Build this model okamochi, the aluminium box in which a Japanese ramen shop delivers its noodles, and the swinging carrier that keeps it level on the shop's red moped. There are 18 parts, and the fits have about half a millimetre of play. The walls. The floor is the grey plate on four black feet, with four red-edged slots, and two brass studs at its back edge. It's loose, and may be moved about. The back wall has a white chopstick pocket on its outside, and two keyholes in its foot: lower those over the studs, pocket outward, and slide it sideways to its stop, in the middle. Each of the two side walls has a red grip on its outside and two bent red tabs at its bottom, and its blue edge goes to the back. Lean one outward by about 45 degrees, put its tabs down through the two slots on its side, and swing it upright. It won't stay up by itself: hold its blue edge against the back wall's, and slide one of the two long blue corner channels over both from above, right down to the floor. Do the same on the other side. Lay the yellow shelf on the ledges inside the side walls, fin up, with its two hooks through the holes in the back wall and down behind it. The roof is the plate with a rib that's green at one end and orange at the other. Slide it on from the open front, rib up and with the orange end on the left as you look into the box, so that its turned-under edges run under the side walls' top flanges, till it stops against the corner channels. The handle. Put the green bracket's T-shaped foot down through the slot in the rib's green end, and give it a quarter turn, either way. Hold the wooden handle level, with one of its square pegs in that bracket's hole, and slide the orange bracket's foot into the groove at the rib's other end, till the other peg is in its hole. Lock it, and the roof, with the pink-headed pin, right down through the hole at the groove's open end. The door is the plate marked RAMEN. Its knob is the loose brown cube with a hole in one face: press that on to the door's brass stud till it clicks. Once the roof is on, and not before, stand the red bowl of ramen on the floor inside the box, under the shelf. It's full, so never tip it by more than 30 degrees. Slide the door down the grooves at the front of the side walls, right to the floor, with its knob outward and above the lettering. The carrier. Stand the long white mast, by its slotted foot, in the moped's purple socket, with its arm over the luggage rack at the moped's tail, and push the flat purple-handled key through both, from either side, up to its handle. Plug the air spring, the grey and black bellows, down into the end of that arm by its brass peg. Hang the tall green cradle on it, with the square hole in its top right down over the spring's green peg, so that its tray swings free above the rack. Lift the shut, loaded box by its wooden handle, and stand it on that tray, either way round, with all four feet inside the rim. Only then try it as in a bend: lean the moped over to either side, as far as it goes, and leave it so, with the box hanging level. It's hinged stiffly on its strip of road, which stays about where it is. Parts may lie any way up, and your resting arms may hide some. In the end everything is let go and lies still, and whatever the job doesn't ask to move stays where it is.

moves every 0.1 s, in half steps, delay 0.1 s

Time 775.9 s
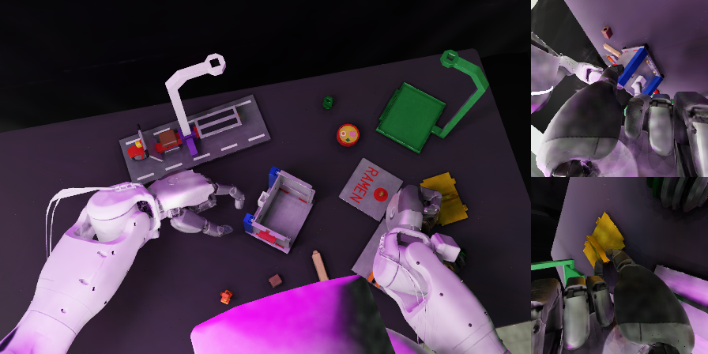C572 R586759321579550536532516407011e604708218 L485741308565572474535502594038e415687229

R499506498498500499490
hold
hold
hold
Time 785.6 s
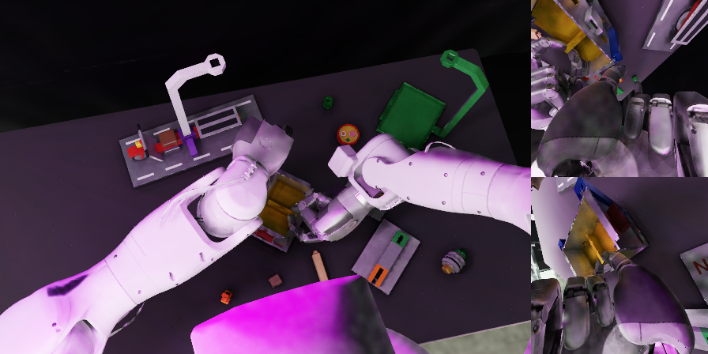C572 R514744310421556526540514590004e603657288 L504727337500595531520470593030e427681249

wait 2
R498498499
R498496501501500498498
R498500501
hold
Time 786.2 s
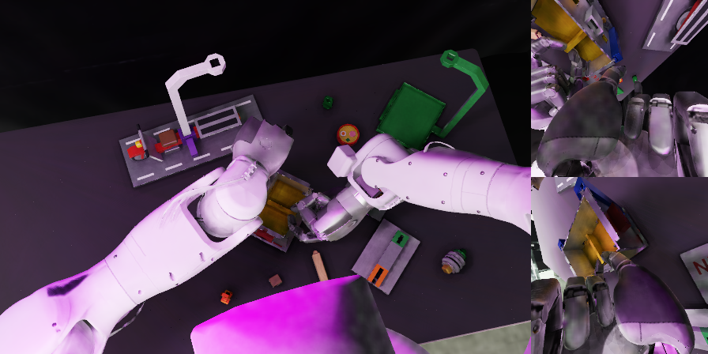C572 R514744310422556526540514591004e603657288 L504727337500595531520470593030e427681249

hold
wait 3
R500500500500500500514
R500500500500500500506
hold
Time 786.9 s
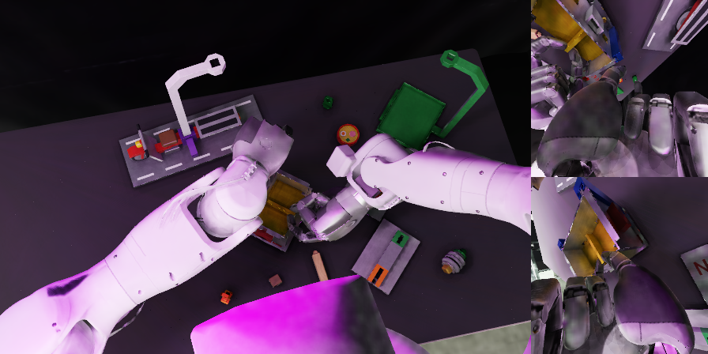C572 R513744310422556526540514591009e602657288 L504727337500595531520470593030e427681249

hold
hold
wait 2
R502496501500500500515
R504492501500500500515
